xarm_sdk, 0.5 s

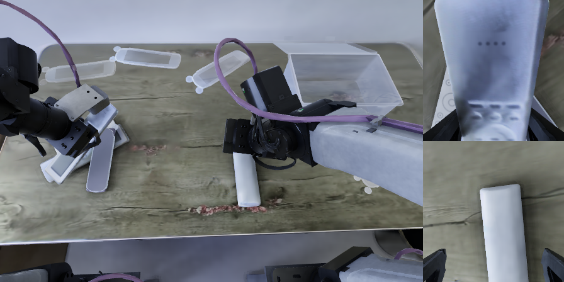R 289 -105 70, 40 13 -90, -8 -98 -18, 80. L 306 244 90, 31 -15 -94, -64 -76 -9, 50. Camera 34 0 557, 47 -5 -88, -4 -100 3
right.set_servo_cartesian([288.7, -105.3, 69.9, -168.7, -22.7, -9.1])
right.set_gripper_position(754)
left.set_servo_cartesian([306.2, 244.2, 89.8, -174.5, -19.7, -41.7])
left.set_gripper_position(478)

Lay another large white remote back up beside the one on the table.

right.set_servo_cartesian([281.9, -90.4, 107.3, -157.1, -4.6, -16.8])
right.set_gripper_position(760)
left.set_servo_cartesian([299.6, 180.9, 143.4, -168.7, -39.2, -57.7])
left.set_gripper_position(349)
